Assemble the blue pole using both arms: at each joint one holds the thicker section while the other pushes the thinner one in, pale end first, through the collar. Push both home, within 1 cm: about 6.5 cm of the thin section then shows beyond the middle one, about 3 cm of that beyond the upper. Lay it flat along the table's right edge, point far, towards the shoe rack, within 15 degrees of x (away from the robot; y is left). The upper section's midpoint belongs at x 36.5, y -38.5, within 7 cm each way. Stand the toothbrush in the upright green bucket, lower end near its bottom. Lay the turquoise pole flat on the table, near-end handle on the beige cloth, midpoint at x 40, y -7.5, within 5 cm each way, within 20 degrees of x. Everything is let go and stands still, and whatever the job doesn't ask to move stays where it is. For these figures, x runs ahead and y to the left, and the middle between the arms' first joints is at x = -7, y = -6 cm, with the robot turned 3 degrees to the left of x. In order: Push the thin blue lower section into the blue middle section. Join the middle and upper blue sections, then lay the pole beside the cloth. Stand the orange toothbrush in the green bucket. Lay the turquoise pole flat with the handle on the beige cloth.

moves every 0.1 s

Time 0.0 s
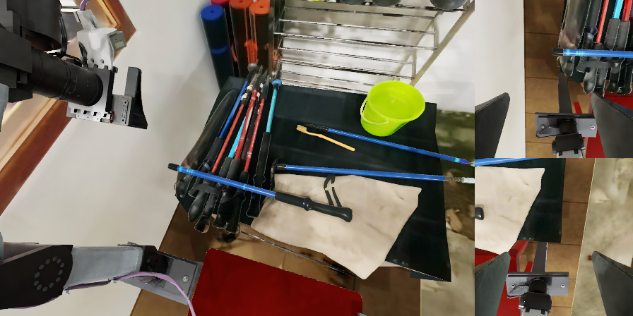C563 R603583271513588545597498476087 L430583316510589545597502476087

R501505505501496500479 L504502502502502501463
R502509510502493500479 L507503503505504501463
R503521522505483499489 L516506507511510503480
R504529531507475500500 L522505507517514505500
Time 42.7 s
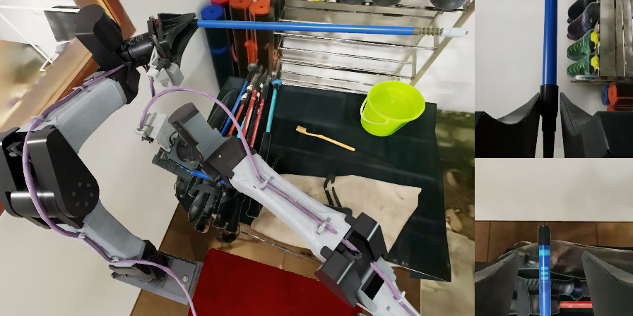C563 R440624314418549531532494595066 L467571372596497527503600501020

R496507498 L499502501
R498506499
R500502500
hold
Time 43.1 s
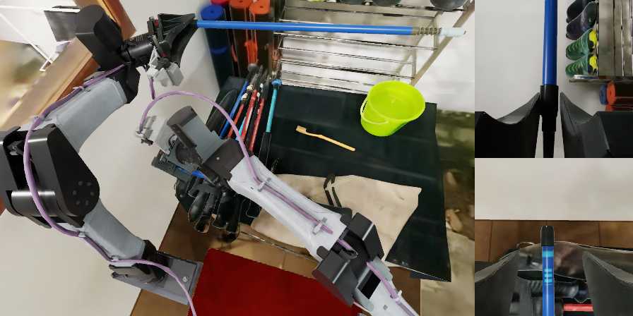C563 R439626314418550530532495595066 L466571372596497527503600500020

hold
hold
R502504500500500499474
R503508499499499499474
R506520498498499498486
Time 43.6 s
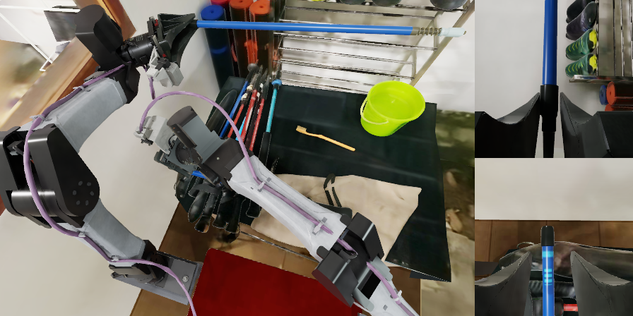C563 R439626314418549530532495595041 L466571372596497527503600500020

R509532496497498496500
R511538495495498495500
R509531497496498496500
R506525498497498497500
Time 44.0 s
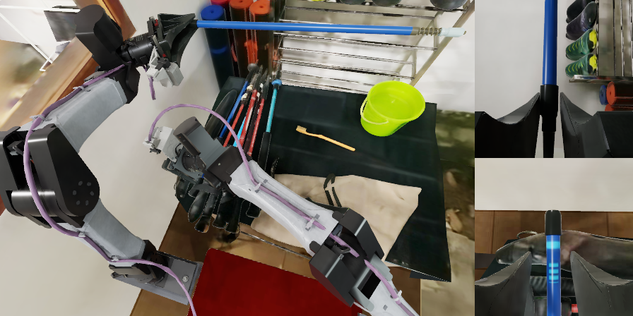C563 R440636312420554527531498595041 L466571372596497527503600500020

R505528498497498496500
R505530498497499496500
R506528499497499496500
R506520500498499497500
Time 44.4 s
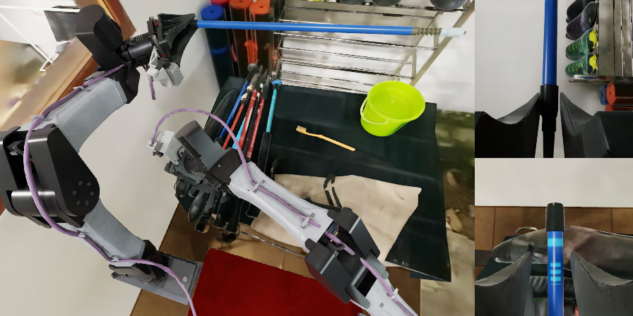C563 R440641311421556525530500595041 L466571372596497527503600500020

R505515500
R505513500
R505513500
R505513500
R505513500
R505512500
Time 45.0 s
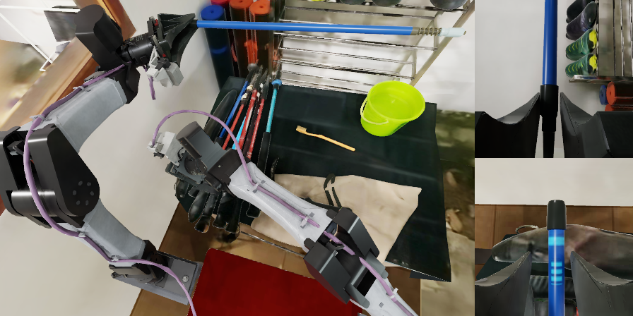C563 R440642311421557524530500596041 L466571372596497527503600500020

R504510500
R503505502
R502503502
R502502502
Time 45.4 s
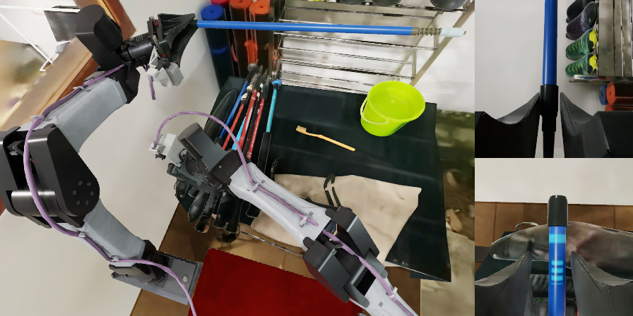C563 R441644311421557523529500596041 L466571372596497527503600500020

R502502502
R502502501
R502502501
R501502501
R501502501
R501502501
R501502501
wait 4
R501501500500500500460
R501501500500501500460
R499502496499500500482
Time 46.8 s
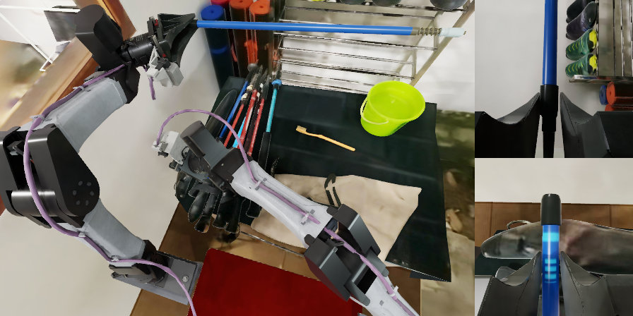C563 R442644313422557525530499595019 L466571372596497527503600500020

R497501494499499500482
R499497496500500500482
R500493498501500501490
R502484502503501503490
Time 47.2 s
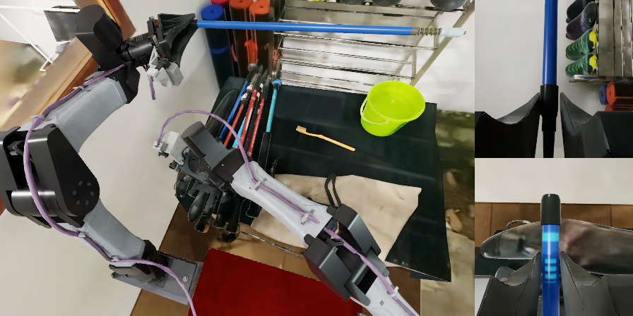C563 R442644313421556525530499595019 L466571372596497527503600500020

R504475504506502504490
R506465508512504504490
R508455512518506503490
R510449517527509501490
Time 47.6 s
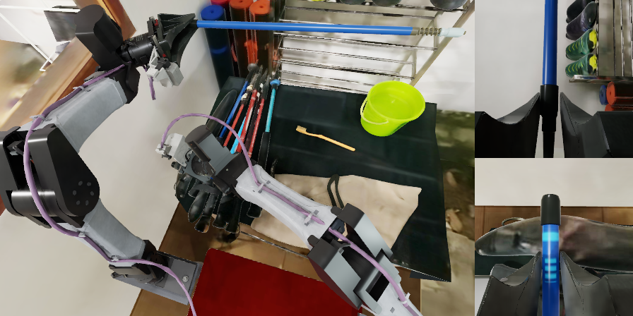C563 R444644314422554532533492594019 L466571372596497527503600500020

R510442522534511499490
R509438523541512496490
R507433523545513494490
R509433525547515491490
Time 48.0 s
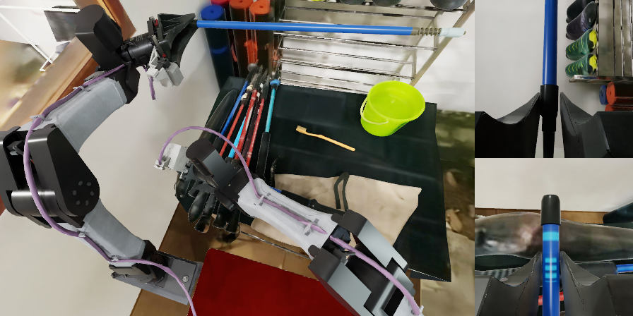C563 R448641320430544557540458581019 L466571372596497527503600500020

R511435526547516490490
R515438528546518488490
R518443529545519487490
R520454526540518484490
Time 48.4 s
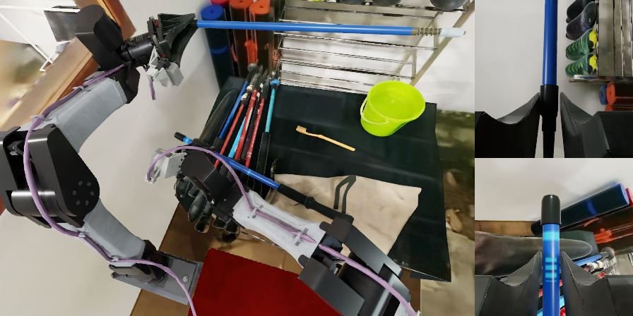C563 R451627329444517581544423546019 L466571372596497527503600500020

R522473522534517481490
R522480517525513480490
R523473513519509482490
R524462510512503484490
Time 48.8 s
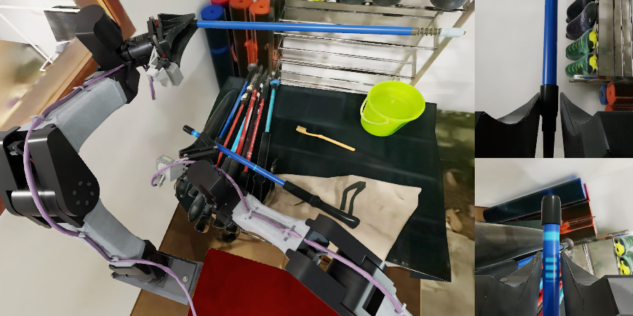C563 R455628333454508588533409525019 L466571372596497527503600500020

R525454508507499486490
R525443508505498489490
R519423508507496495490
R509419505509495500490
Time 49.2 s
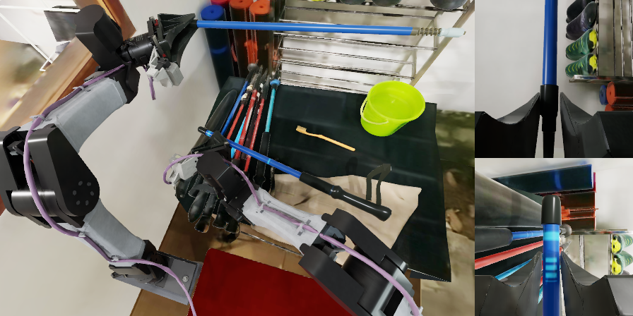C563 R465630335457521588515406530019 L466571372596497527503600500020

R503428501509495502490
R500443500508496502490
R500454499507497501490
R501454500507498502490
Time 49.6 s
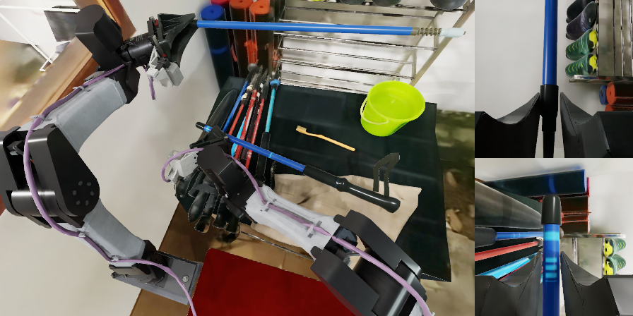C563 R465626335455521587513405530019 L466571372596497527503600500020

R501452501508498503490
R501451501508498503490
R501450502508498503490
R501452501507499504490
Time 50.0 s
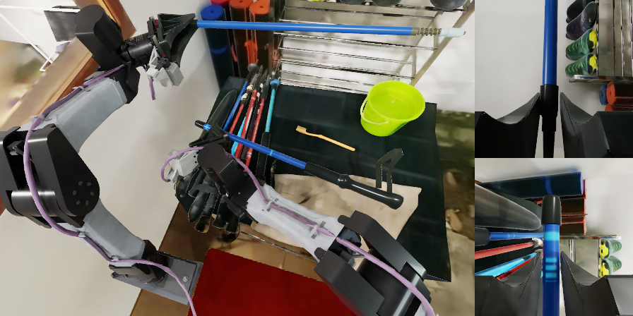C563 R465624335454520586512405528019 L466571372596497527503600500020

R500462501506499503490
R499478500504500502490
R498493501
R498499501
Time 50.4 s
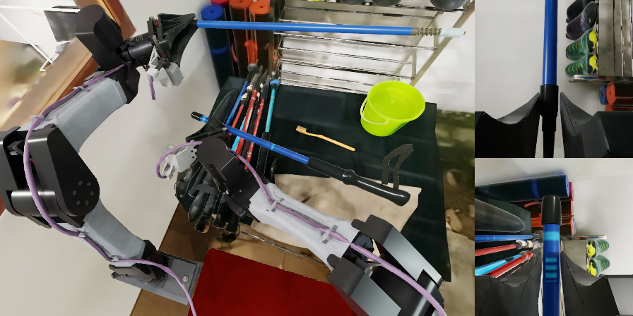C563 R466614335453515587514404524019 L466571372596497527503600500020

R498499501
R498499501
R498499501
R498500501
R498502501
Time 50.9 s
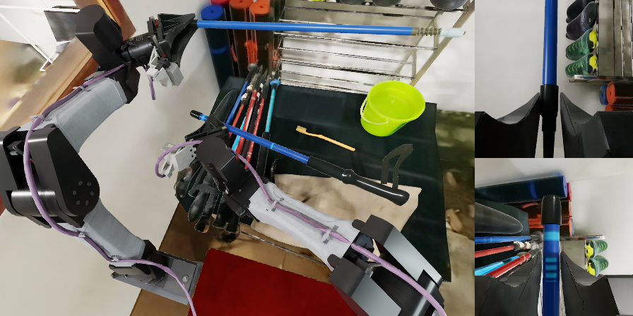C563 R466613335453513587515404523019 L466571372596497527503600500020

R499504500
R499506500
R499506500
R499507500
R506507499
R513507498
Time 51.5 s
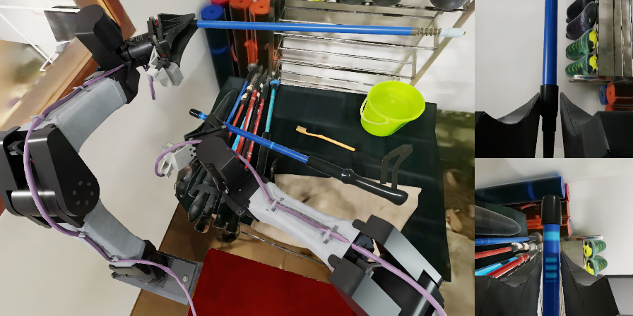C563 R466612335453511587516404521019 L466571372596497527503600500020

R530509494498498499490
R549511491497498497490
R567498489499497499490
R575486488501497501490
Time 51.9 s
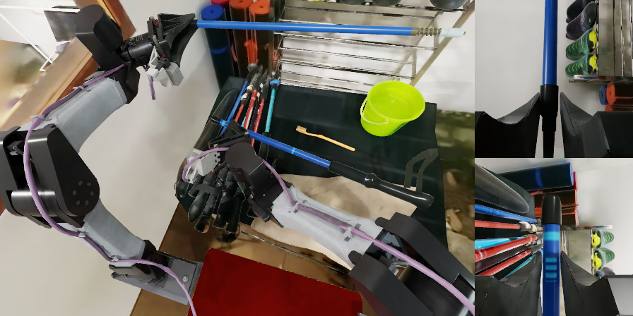C563 R478619334453515587514404525019 L466571372596497527503600500020

R577486484501495500490
R575493482500494499490
R573500480499493498490
R572503479499492498490
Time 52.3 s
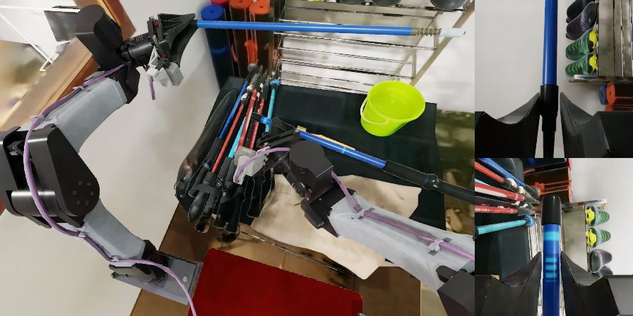C563 R509615330452514587515404524019 L466571372596497527503600500020

R571503478499491498490
R570502477500491499490
R568502476500490499490 L498507498
R566504475500490499490 L496513497
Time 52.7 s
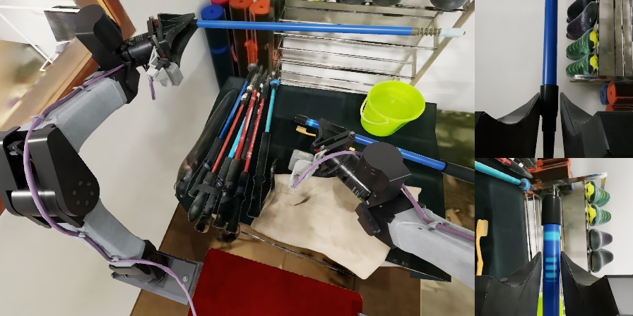C563 R537615327451514586515404525019 L466571372596496527503600502020

R565504475500489499490 L491532492
R563504474500489499490 L488553488497501500490
R561504474500488499490 L484571484495502500490
R559506472500487499490 L482580482494503500490
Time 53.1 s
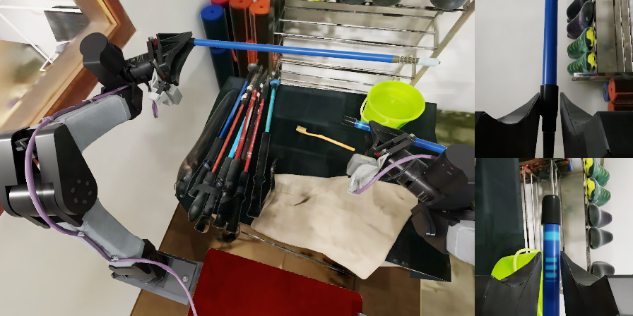C563 R565616323449515585514404525019 L462582368597495525503599510020

R558506472500487499490 L482589482491503500490
R556506471500487499490 L483592482488503500490
R548501475502487499490 L489578480489503499490
R541494482504487498490 L495564480491502499490
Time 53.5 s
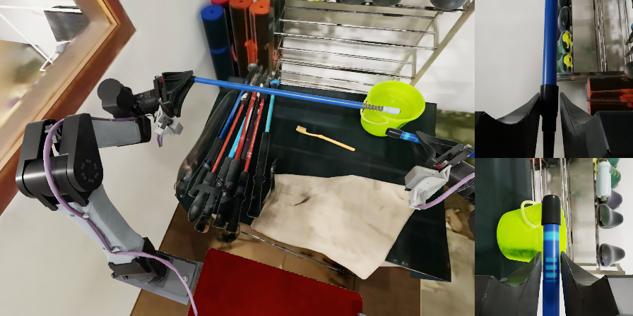C563 R587620316446518582515406530019 L456602363597496523502599510020

R526492489506488498490 L502549481489502499490
R516493491506490498490 L506537482490500499490
R503495494505492498490 L508526483494499499490
R498496496504494499490 L509521484497499499490
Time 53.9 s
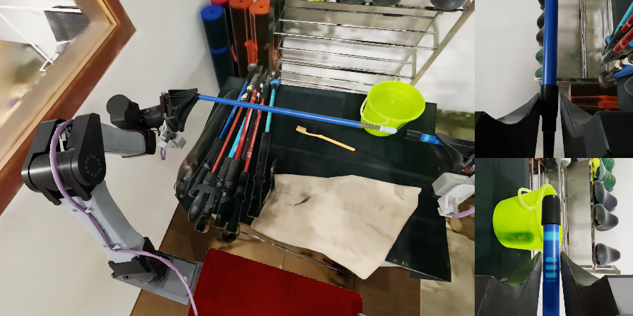C563 R596618313440516579511405528019 L456614357598497522502600503020

R497497498503496499490 L507515489
R498499498502497500490 L507514492497498499490
R500499499 L506514494496498499490
L505512496497498499490
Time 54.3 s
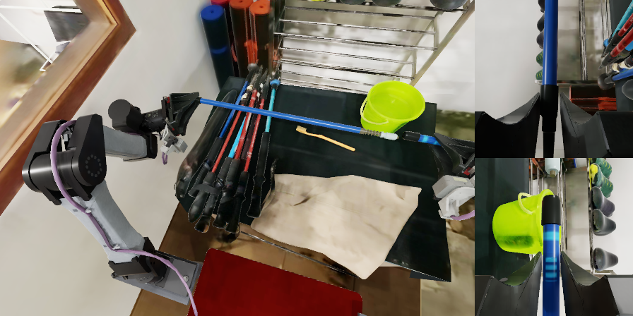C563 R595618313438515577511404527019 L457615355598497521502600503020

R501498500 L504510497497498499490
R500498500 L504510497497498499490
L503510497497498499490
L503510497497498499490
